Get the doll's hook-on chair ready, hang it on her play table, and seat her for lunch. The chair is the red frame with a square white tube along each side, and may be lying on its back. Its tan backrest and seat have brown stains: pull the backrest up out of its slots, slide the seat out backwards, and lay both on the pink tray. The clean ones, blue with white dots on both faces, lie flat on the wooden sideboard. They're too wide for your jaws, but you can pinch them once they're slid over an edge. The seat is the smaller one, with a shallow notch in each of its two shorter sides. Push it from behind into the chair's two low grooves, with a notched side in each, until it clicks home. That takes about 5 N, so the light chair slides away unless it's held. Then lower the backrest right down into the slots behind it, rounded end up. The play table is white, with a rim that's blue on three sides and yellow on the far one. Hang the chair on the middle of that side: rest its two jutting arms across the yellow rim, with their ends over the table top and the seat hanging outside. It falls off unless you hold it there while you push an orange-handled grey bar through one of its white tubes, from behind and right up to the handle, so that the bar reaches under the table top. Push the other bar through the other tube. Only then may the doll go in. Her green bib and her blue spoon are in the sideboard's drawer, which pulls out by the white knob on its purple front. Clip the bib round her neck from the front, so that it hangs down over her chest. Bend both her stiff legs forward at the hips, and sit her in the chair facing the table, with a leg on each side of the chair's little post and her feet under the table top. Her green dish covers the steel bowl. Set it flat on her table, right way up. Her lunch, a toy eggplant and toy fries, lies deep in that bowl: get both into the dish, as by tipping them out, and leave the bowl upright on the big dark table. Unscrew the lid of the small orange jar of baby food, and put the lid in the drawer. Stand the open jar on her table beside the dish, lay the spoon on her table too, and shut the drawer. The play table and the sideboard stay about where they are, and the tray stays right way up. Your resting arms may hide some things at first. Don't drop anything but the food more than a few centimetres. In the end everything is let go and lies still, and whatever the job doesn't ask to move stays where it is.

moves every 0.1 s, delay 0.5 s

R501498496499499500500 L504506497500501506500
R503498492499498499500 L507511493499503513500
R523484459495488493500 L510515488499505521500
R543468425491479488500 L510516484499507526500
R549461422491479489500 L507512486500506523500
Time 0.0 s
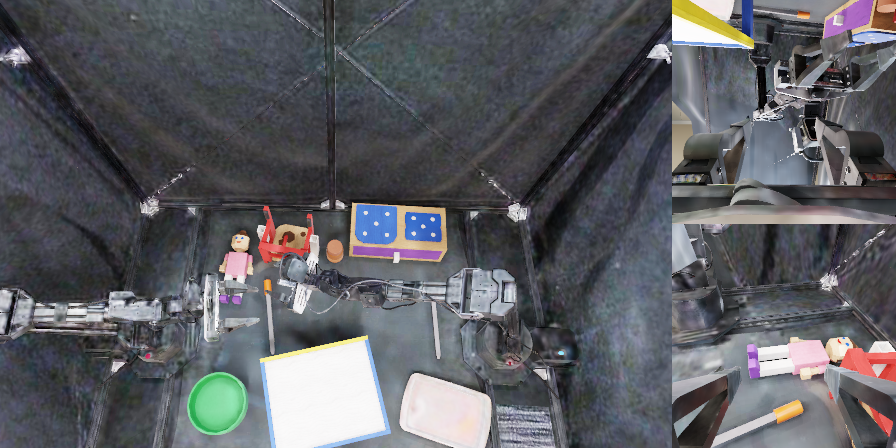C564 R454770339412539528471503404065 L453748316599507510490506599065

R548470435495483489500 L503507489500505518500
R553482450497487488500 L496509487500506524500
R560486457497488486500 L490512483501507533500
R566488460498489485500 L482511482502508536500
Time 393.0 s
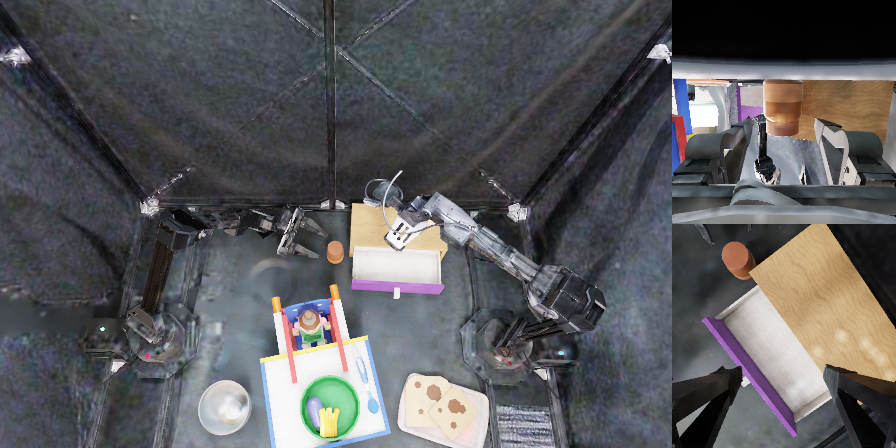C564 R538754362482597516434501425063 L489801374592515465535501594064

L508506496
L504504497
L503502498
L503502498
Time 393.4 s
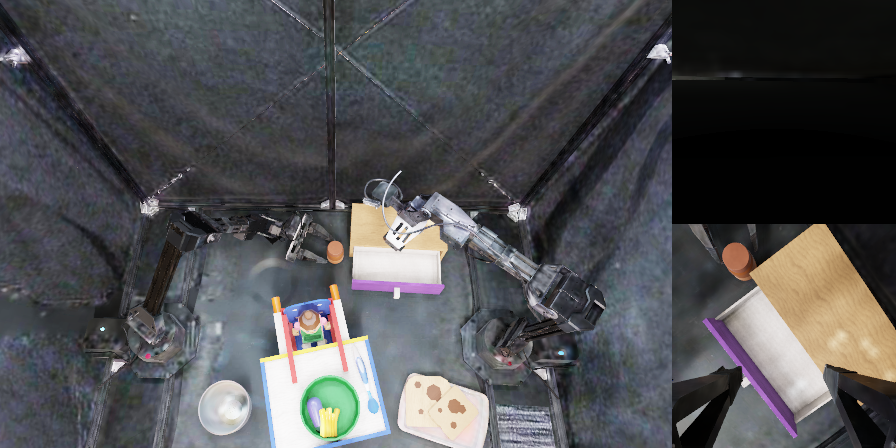C564 R538754362482597516434501425063 L495804371592515464536501593064

L503502498
L502502498
L502502498
L502502498
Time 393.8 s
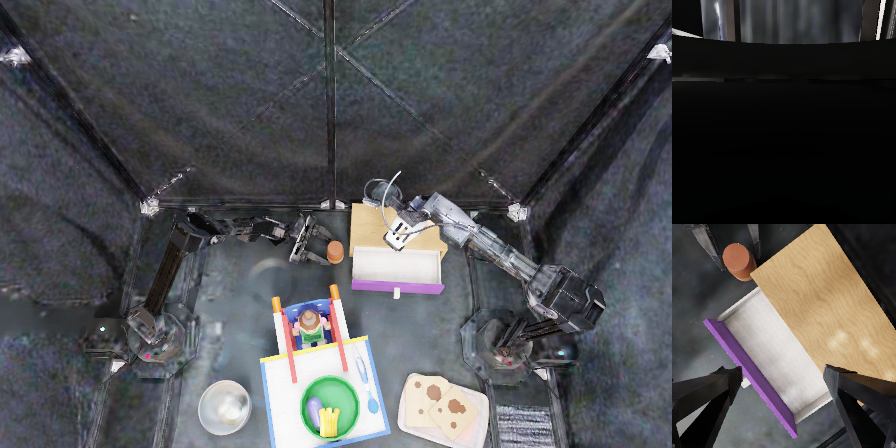C564 R538754362482597517434501425063 L497806370592515464536501593064

L502502498
L502502498
L502501498
L502502498
L502502498
L502502498
L502501498
L502502498
L502501498
L502502498
L501502498
L501502497
L501501498
L501501498
L501502498
L501501498
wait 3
L500501499500500500460
L500500500500500500460
L500500499500500500460
L500501499500500500460
L500500500500500500460
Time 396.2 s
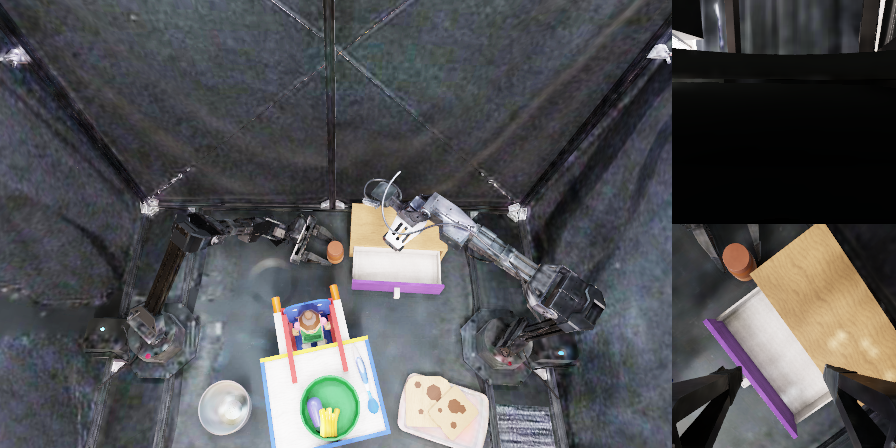C564 R538755362482597517434501425063 L498806370592515464536500593064

hold
hold
hold
hold
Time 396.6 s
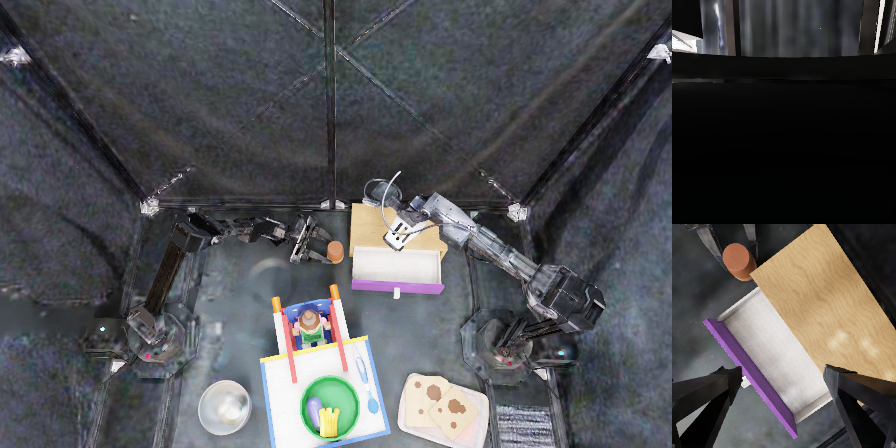C564 R538755362482597517434501425063 L498806370592515464536500593051

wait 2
L500490499
L500480498500499501490
L498476490501493504490
L497473483502488507490
L496475475502484510490
L495480471503481511490
L494483473503482511490
L494485477502484510490
L494488483501487507490
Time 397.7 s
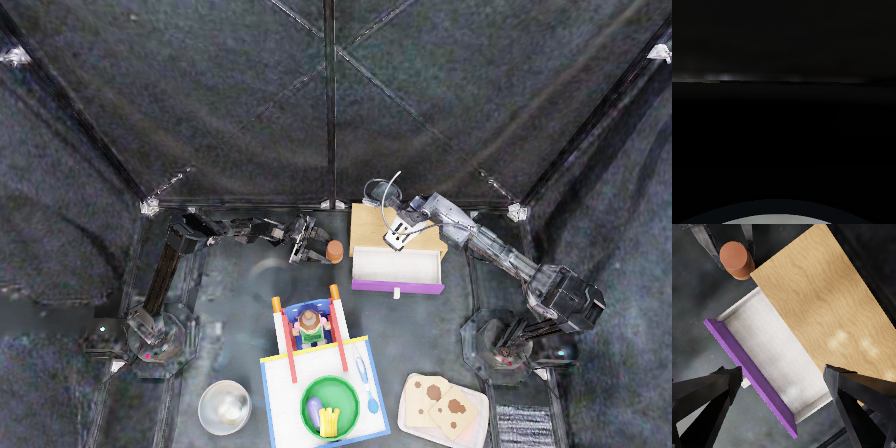C564 R538755362482597517434501425063 L497803369593519469531502595051

L494491488501490505490
L495493492501492504490
L496493494501494503490
L497494495501497501490
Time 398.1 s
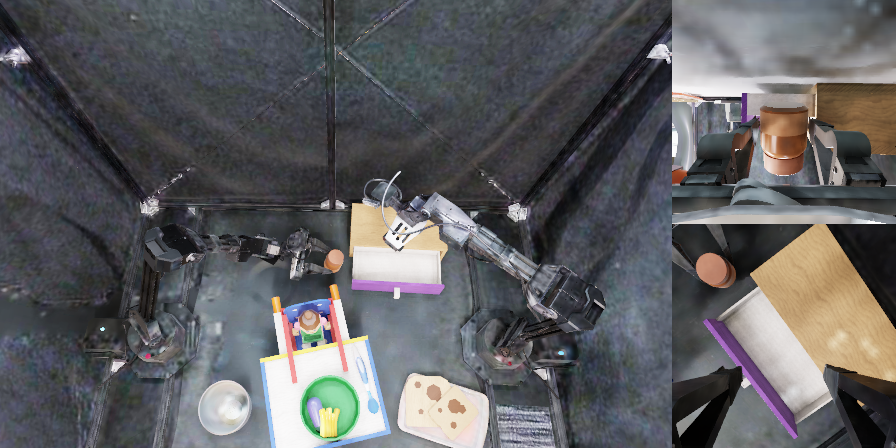C564 R538755362482597517434501425063 L496799360594532487513502599051

L498495498
L499495499
L498496500
L498495499
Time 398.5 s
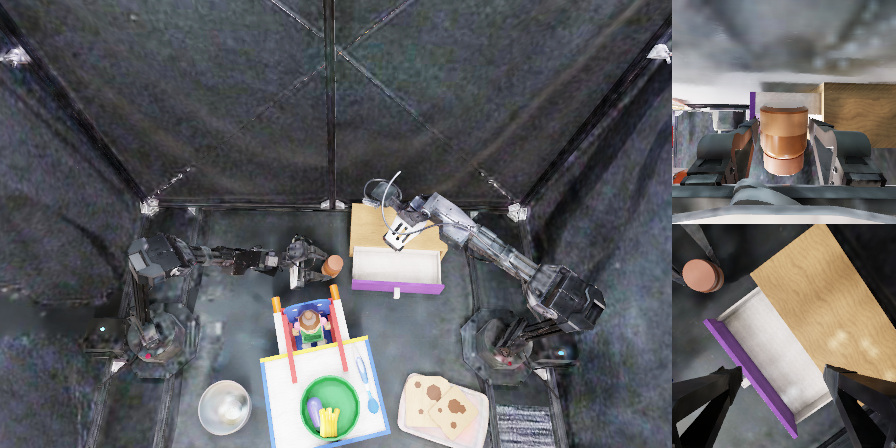C564 R538755362482597517434501425063 L495797355592540501498501600051

L498495500
L499495499
L498496499
L499495499
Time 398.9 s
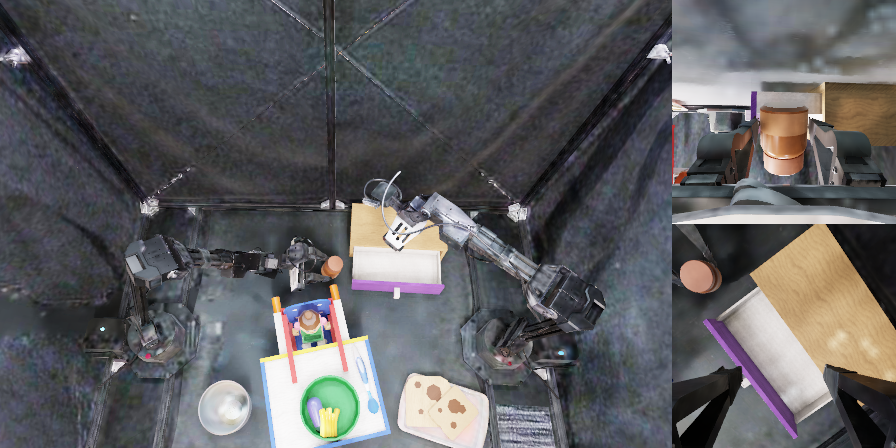C564 R538755362482597517434501425063 L495796354591541503496501600051

L499495499
L499495499
L499495499
L499495499
L498497499
L499498499
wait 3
R495503499497510501500
R490506498495520502500
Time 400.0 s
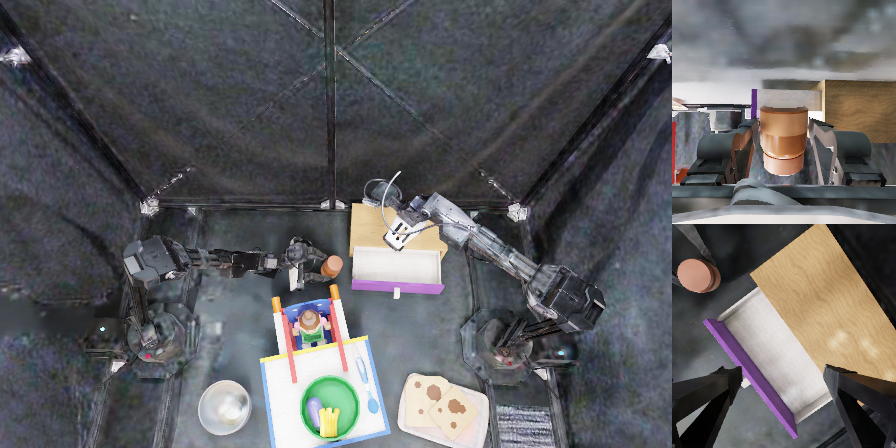C564 R538755362482597517434501425063 L494796354591541503496500600051

R484509496492530503500
R481510495491535503500
R480511495490537503500
R481511495490538503500
R480511494490538503500
R480511494490539503500
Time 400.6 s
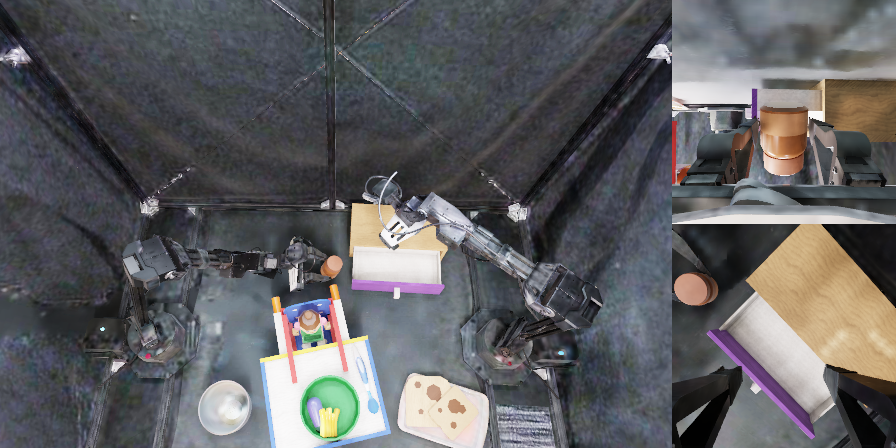C564 R535756362483597515422496438063 L494795354591541503497500600051

R480510494490538503500
R481511494490538503500
R480511494490538503500
R480510494491538503500
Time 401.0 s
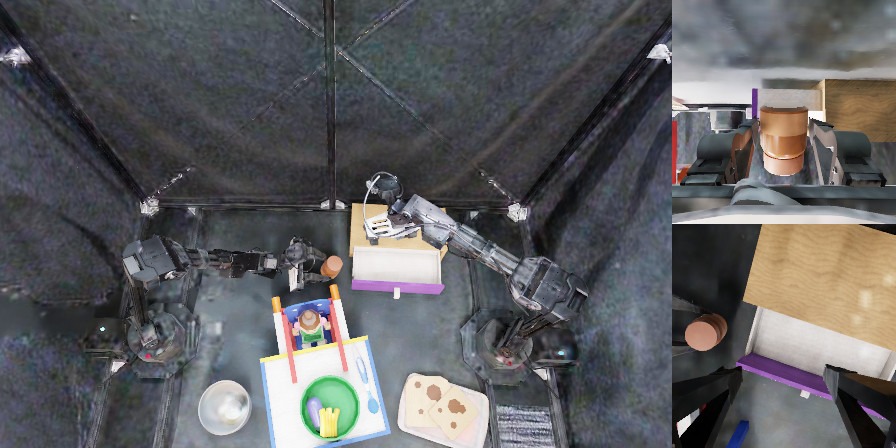C564 R528760360486598511402487484063 L494795354591540503497500600051

R479510494491538504500
R480511494490538504500
R480510495490538504500
R480510495490538503500
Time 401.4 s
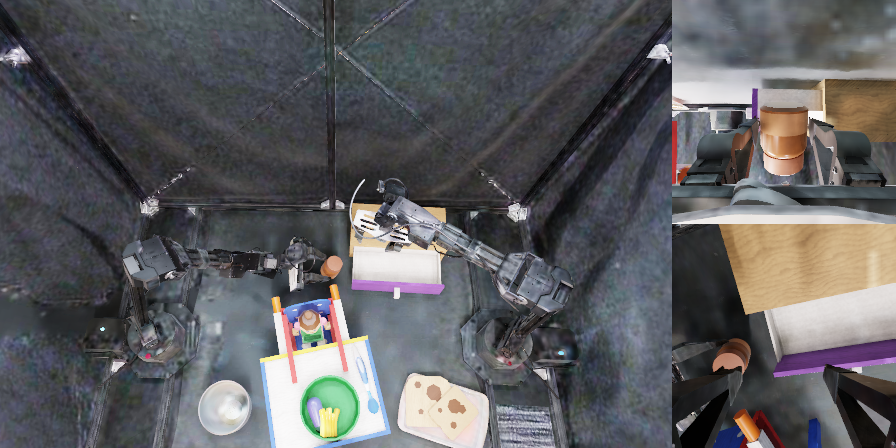C564 R521764359486599505408485537063 L494795354591540503497500600051

R480511494490538503500
R480510493490538503500
R480509494491537504500
R481510494491536504500
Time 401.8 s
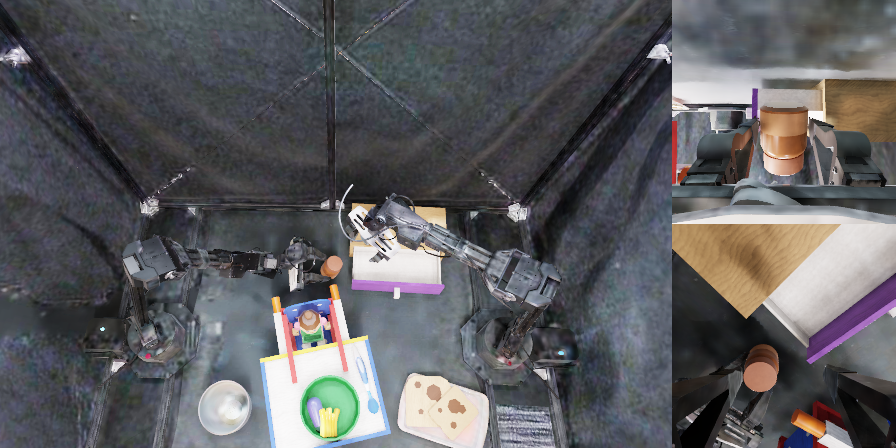C564 R514768358483599501435488575063 L494795354591540503497500600051

R484508495493531503500
R487507495493525502500
R491505496495518502500
R493503497496514501500
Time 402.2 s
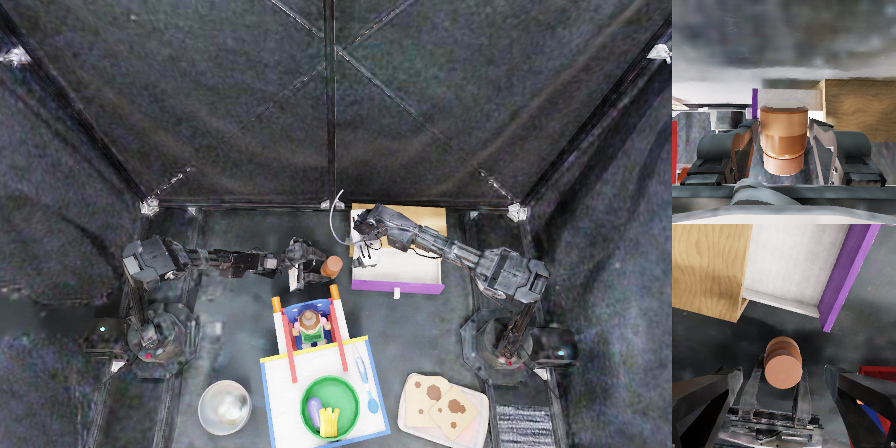C564 R508772357480598498481498598063 L494795354591540503497500600051

R495502498497510501500
R496501497498508501500
R498500498499504500500
R499500498
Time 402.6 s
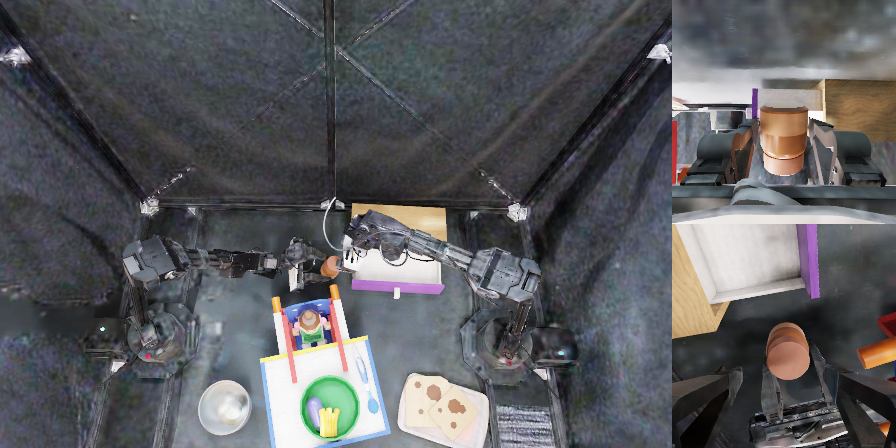C564 R501776356475597498526509596063 L494795354591540503497500600051

R501500499
R501499499
R502499499
R502499499
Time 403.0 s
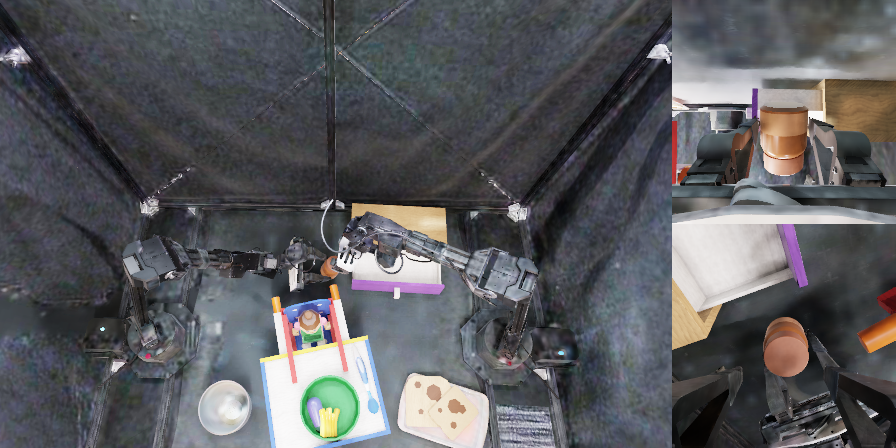C564 R499777356473596499539512591063 L494795354591540503497500600051

R502498499
R502499499
R502498499
R502498499
R502499499
R502499499
R502499499
R502499499
R502499499
R502499499
R502499499
R502499499
R501498499
R501498499
R501498499
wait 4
R498504499
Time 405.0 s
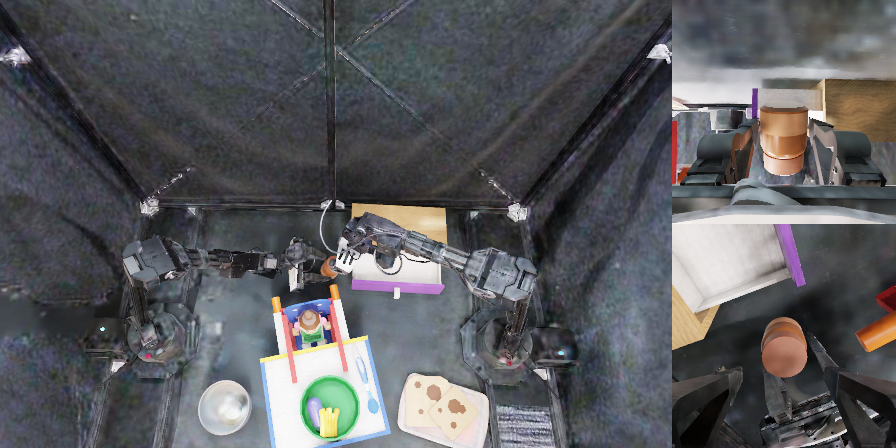C564 R499777356474596498539512591063 L494795354591540503497500600051

R497511499
R496516499
R497521499
R498522499
R498522499
R499520499
R499518498
R500513498
R501511498
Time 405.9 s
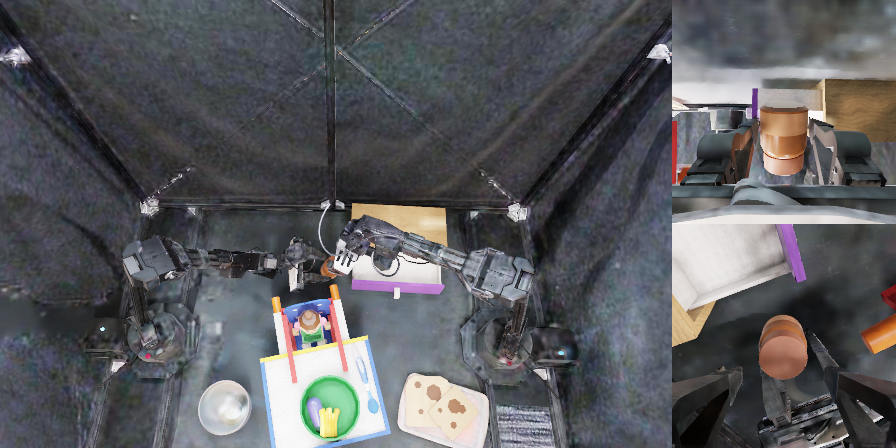C564 R497780356472596499539512591063 L494795354591540503497500600051

R502508499
R503509499
R503508499
R502507499
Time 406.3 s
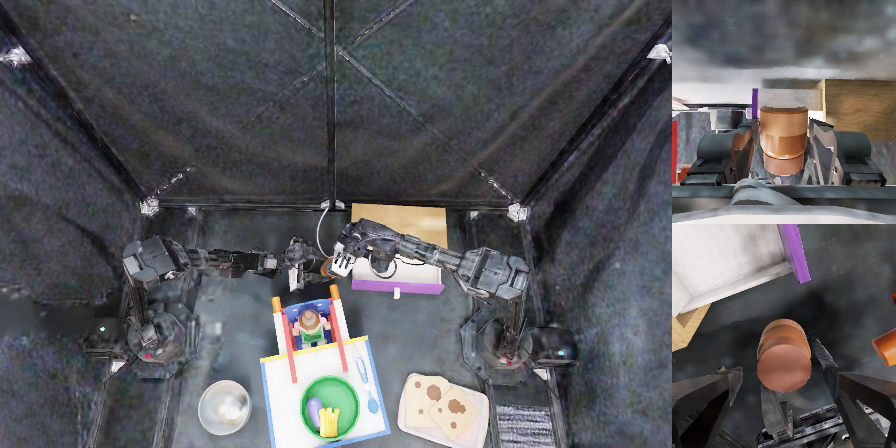C564 R496784356472596499539512591063 L494795354591540503497500600051

R502507499
R502507499
R502507499
R503507499
R502507499
R502507499
R502507499
R503507499
R502507499
R502507499
R502507499
R502507499
R502507499
R502507499
R503507499
R503507499
R502507499
R502507499
R502507499
R503508498
R504511496
R504510497500500499460
R503508497500500499460
R502505498500500499460
R502504498500500499460
R503504498499500499460
R502504498499500499460
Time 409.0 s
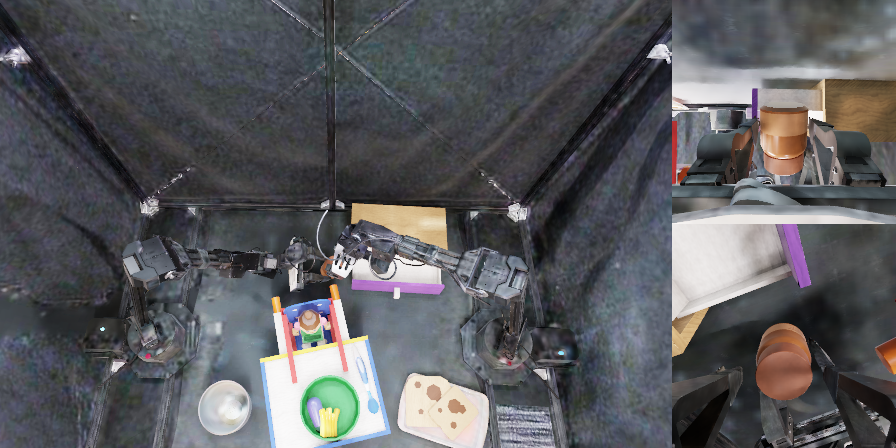C564 R496786355473596499539512591056 L494795354591540503497500600051

R502504498
R502504498
R502504498
R502504499
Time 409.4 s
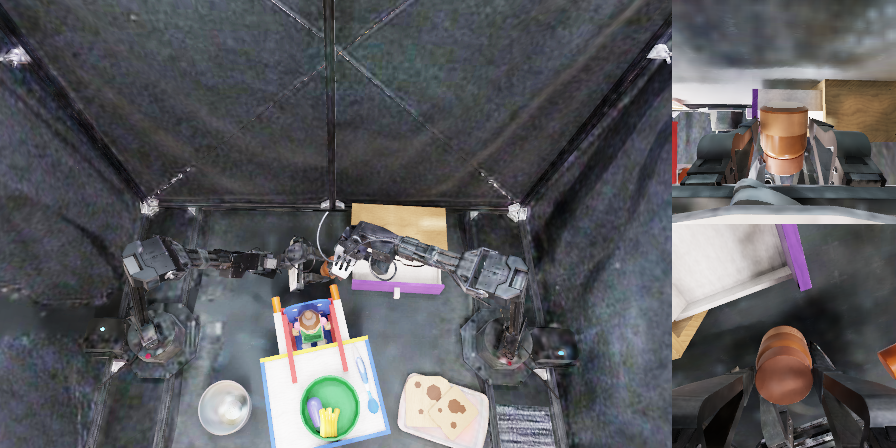C564 R497787355473596499539512591043 L494795354591541503497500600051

R502504498
R502504499
R502504498
R502504498
R502504498
R502504498
R502504499
R502504498
R502504499
R502504499
R502504499
R502504498
R502504499
R502504499
R502504498
R502504499
R502504498
R502504498
R502504499
R502504498
R502504498
R502504498
R502504498
R502503499501496499490
R502502499502492499490
R501502499504483499490
R501502498506476499490
R500502498509467500490
R500503498510461500490
R501503499512455500490
R501503499513451499490
R502502499513450499490
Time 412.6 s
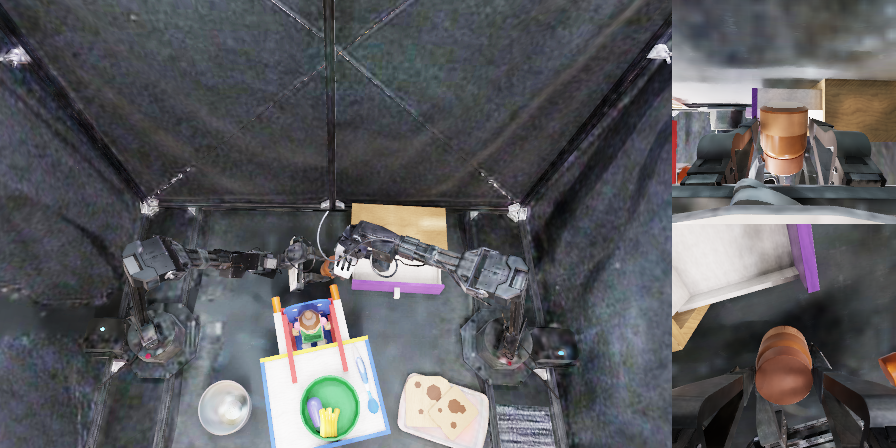C564 R497786355473596499528509596043 L494795354591540503497500600051

R501501499514449499490
R501501500514449499490 L499501502
R501500500513449500490 L499501503
R501500500513449500490 L499501503
